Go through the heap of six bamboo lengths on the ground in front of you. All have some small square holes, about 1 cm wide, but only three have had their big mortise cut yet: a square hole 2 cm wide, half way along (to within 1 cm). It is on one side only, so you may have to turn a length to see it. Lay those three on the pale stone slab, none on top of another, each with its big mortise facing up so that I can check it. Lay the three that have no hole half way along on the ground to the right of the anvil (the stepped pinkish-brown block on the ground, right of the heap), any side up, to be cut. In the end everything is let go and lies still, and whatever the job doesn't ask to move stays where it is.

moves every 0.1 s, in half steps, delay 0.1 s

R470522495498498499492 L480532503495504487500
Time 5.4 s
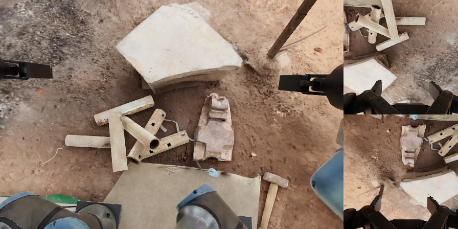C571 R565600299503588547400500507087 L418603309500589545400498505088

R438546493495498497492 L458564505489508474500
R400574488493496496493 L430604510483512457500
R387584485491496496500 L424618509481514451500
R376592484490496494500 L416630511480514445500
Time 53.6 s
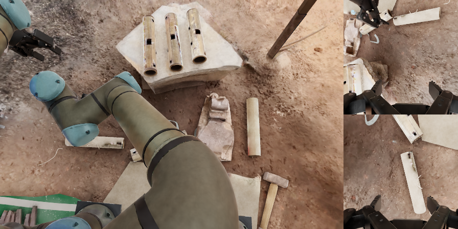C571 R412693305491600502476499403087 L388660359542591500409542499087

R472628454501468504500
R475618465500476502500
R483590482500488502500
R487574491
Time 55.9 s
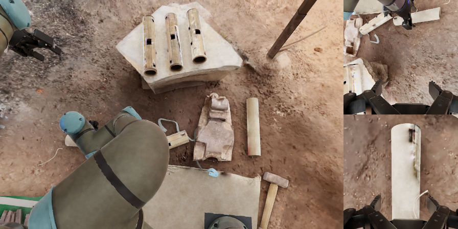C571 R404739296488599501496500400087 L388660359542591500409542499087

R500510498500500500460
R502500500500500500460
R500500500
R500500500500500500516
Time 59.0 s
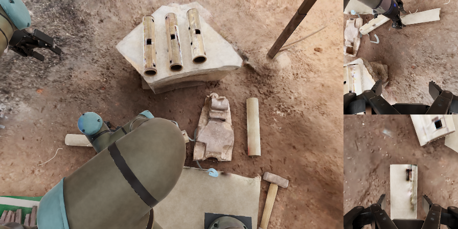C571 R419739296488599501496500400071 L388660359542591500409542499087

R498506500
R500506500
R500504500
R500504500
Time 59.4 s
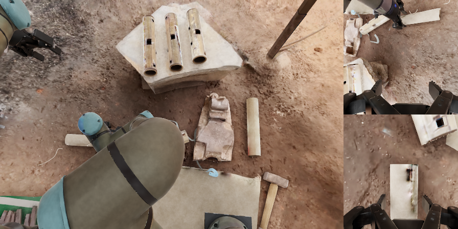C571 R419740296488599501496500400071 L388660359542591500409542499087

R498504500
R498506500
R499506502
R500506502
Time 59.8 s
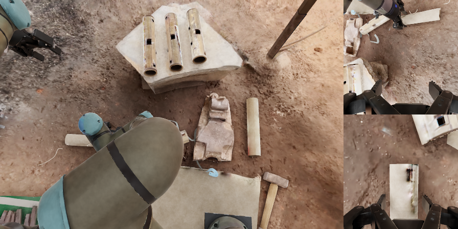C571 R418741296488599501496500400071 L388660359542591500409542499087

R500506502
R500506500
hold
R499504502
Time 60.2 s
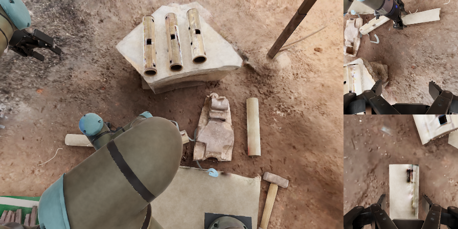C571 R418742296488599501496500400071 L388660359542591500409542499087

R499504502
R499506502
R500504500
R500504500
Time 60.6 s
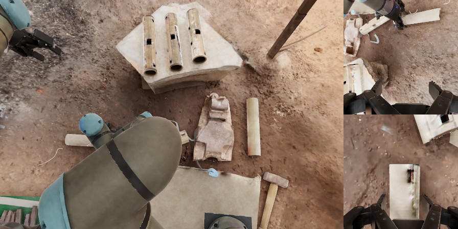C571 R418743296488599501496500400071 L388660359542591500409542499087

R500504500
R500504500
hold
hold
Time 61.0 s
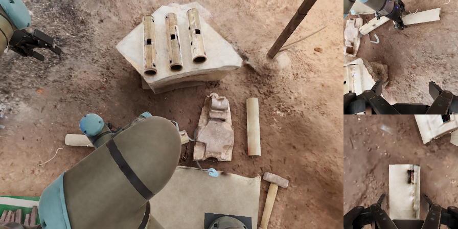C571 R418743296488599501496500400071 L388660359542591500409542499087

hold
hold
R500500500500500500460
R500498500500500500460
R500498500500500500460
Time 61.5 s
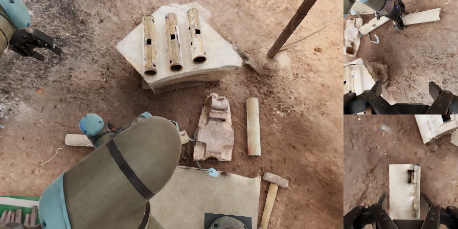C571 R418743296488599501496500400061 L388660359542591500409542499087

R500498500500500500460
R500498500500500500460
R500498500500500500460
R503476526500500500460
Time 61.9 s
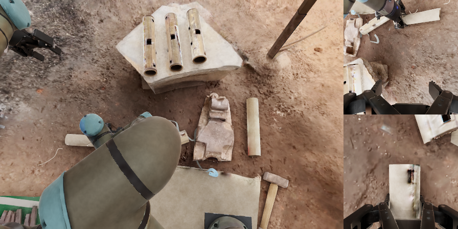C571 R418743296488599501496500400051 L388660359542591500409542499087

R505454552
R515422566500504500490
R523408558500508500490
R537384540498516500490
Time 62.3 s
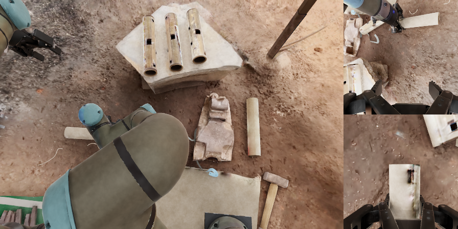C571 R420735304489599501495500400051 L388660359542591500409542499087

R547368529498522500490
R563360511498528499490
R573362502500532498490
R598384496500534498490
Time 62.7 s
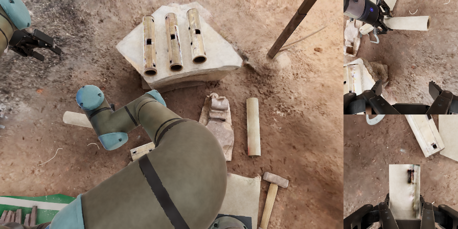C571 R429713308489599501481499402051 L388660359542591500409542499087

R617400497500536498490
R639430494498534499490
R647446494498534499490
R655468492498532499490
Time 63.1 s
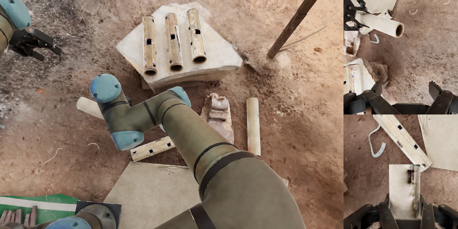C571 R450696308491600502461498408051 L388660359542591500409542499087

R653478492498532499490
R655490492498530499490
R655496492500530498490
R657498491500530498490
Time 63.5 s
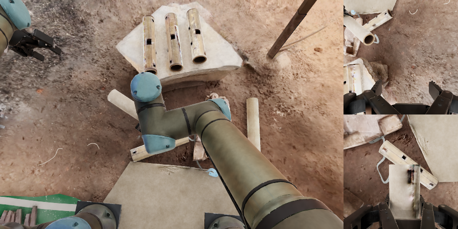C571 R478693306492600502443497418051 L388660359542591500409542499087

R657498491500530498490
R657498491498530500490
R657498491498530499490
R655498492498530499490
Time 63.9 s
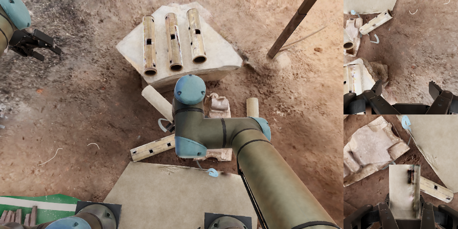C571 R506693305494600503429497430051 L388660359542591500409542499087

R652498490500530498490
R656500489500530498490
R656498489500530498490
R657498491498528499490
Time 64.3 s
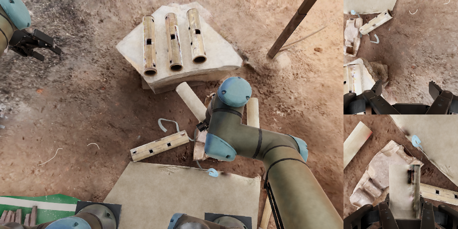C571 R534693303495600503417498445051 L388660359542591500409542499087

R654500490498528499490
R655504492498530499490
R655506492498530499490
R655516492500532498490
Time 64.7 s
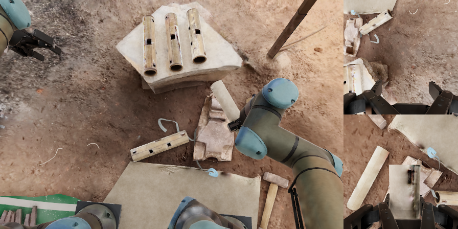C571 R562693302497600502408498461051 L388660359542591500409542499087

R655524492500532498490
R646548492500534498490
R641562493498534499490
R617594491498534499490
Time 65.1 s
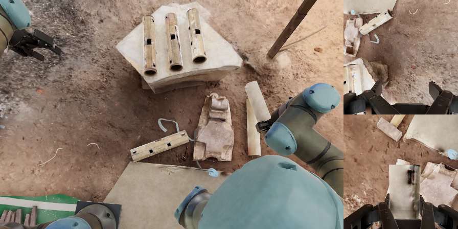C571 R589699300498600502402499480051 L388660359542591500409542499087

R599612493498532499490
R569620495498528499490
R557614496498524499490
R538596496500516498490
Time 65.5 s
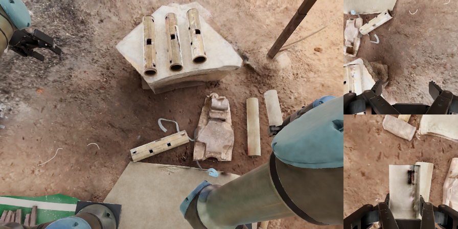C571 R606718299500600501400500500051 L388660359542591500409542499087

R530582496500512500490
R518572499500508500490
R514570498500506500490
R506562499
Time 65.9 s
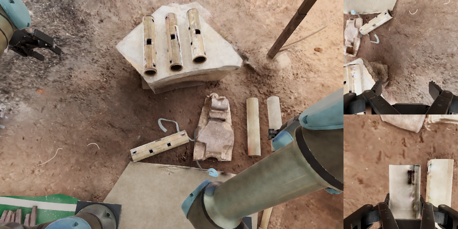C571 R611733299500600500400500507051 L388660359542591500409542499087

R504550499
R500530500500500500519
R500516500500500500519
R500504500500500500519
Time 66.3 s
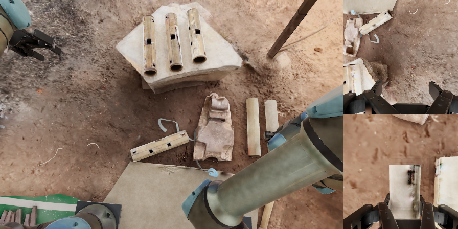C571 R611741299500600500400500508054 L388660359542591500409542499087

R500502500500500500512
hold
hold
hold
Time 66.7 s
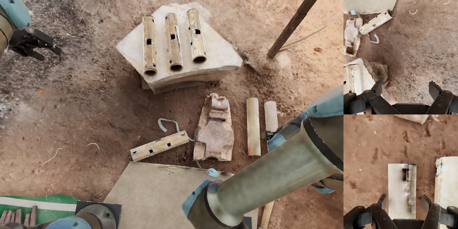C571 R611742299500600501400500508070 L388660359542591500409542499087

hold
R498460499
R498422499
R481374499500486500517
R467360500500474500517
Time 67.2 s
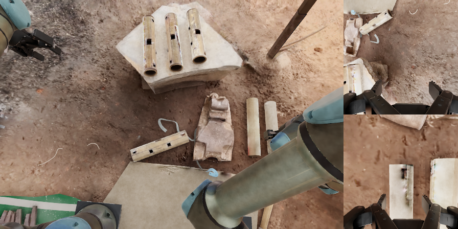C571 R611733299500600500400500507071 L388660359542591500409542499087

R446352497500458500516
R437356497500452500500
R408378497500442500500
R390392497500438500500
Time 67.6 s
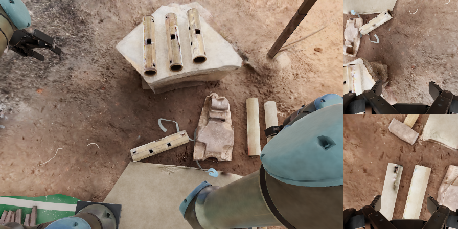C571 R601708298500600500402500482087 L388660359542591500409542499087

R364426493500436500500
R358442493500438500500
R345468492500440500500
R345476492500442500500
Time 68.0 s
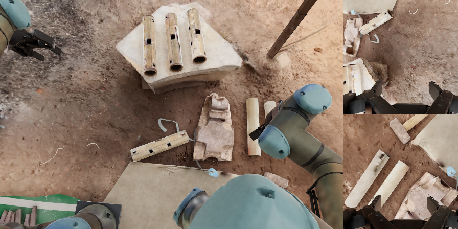C571 R578695297500600500416500446087 L388660359542591500409542499087

R343488491500442500500
R345494492500444500500
R343498492500444502500
R343500491500444502500
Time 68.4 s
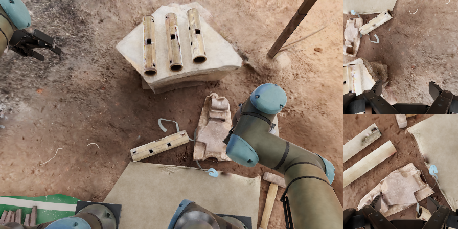C571 R550692296500600500440500420087 L388660359542591500409542499087

R343502491500444502500
R341506491500444500500
R341512493500444500500
R343518492500442500500
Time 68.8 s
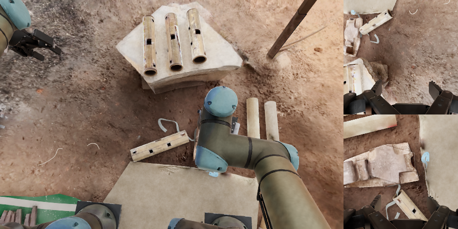C571 R521693294500600500472500404087 L388660359542591500409542499087

R350536493500440500500
R354550494500438500500
R375582495500442500500
R391602495500446500500
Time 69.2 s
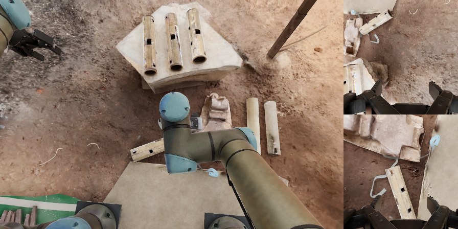C571 R494700293500600500509500400087 L388660359542591500409542499087

R426616494500458500500
R445610495500468500500
R475590498500484500500
R489574497500494500500
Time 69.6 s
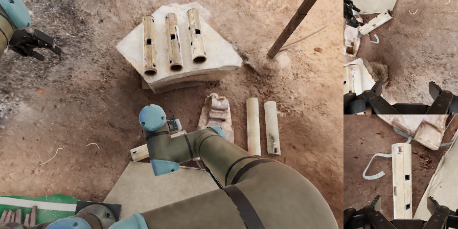C571 R481720293500600500533500406087 L388660359542591500409542499087

R498538500
R500518500
hold
hold
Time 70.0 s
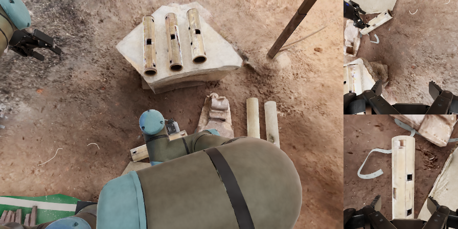C571 R480727292500600500534500406087 L388660359542591500409542499087

hold
R500526500
R500552500
R500566500
R500558500
R500554500
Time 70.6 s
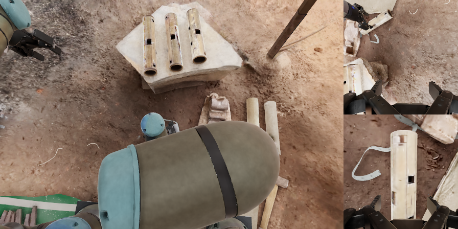C571 R480735292500600500534500406087 L388660359542591500409542499087

R500554500
R500548500
R500542500
R500522500500500500460
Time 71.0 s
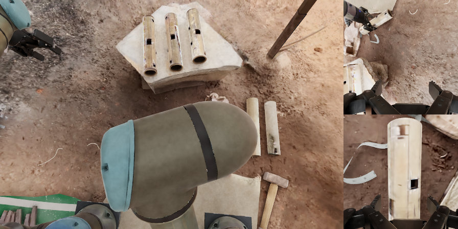C571 R480744292500600500534500406087 L388660359542591500409542499087

R500506500500500500460
R500494500500500500460
R500496502500500500460
R500498500500500500460
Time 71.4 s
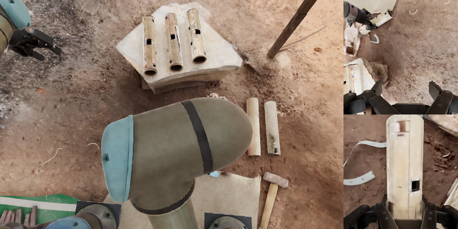C571 R480746292500600500534500406060 L388660359542591500409542499087

R500498500500500500460
R500498500500500500460
R500464502
R500432502
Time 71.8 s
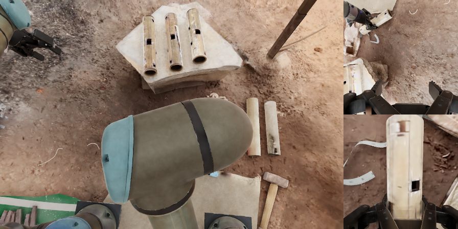C571 R480745292500600499534499406059 L388660359542591500409542499087

R505398503500496502490
R511396501
R521382503500490500490
R526374504500488500490
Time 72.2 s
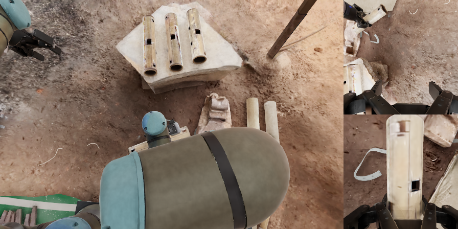C571 R482729293500600499536500407059 L388660359542591500409542499087

R536362505500482500490
R543358506500482500490
R551358508500478502490
R560360509502478501490
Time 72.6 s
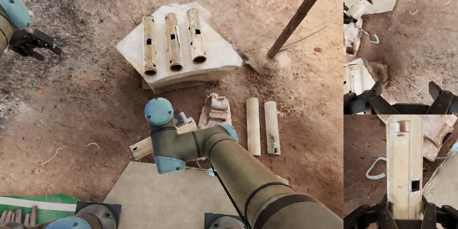C571 R488704293500600499546499411059 L388660359542591500409542499087

R583378512500476502490
R599390514500476500490
R624416516500474500490
R633432518502474500490
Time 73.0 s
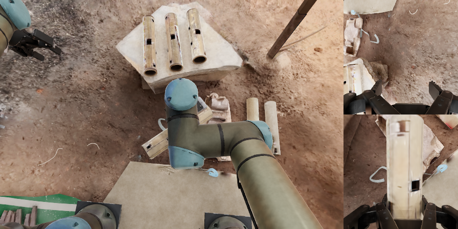C571 R504683295500600499559499419059 L388660359542591500409542499087

R645458519500476500490
R647472518500478500490
R651486517500478500490
R651494517500478500490
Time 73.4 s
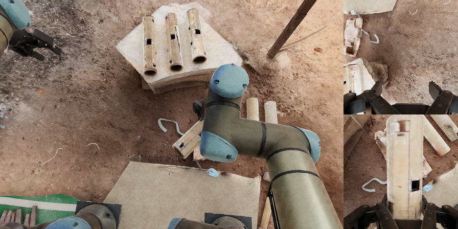C571 R529675298500600499570500429059 L388660359542591500409542499087

R649498518500478500490
R651500519500480500490
R651500519500480500490
R651500519500480500490
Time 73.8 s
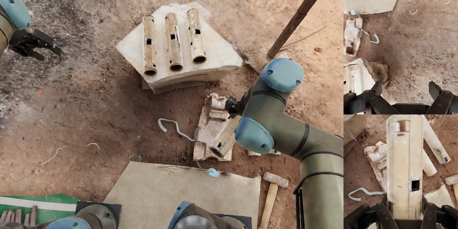C571 R556675301500600499579500439059 L388660359542591500409542499087

R651502519500478500490
R653502519500478500490
R653510519500478500490
R651514517500478500490
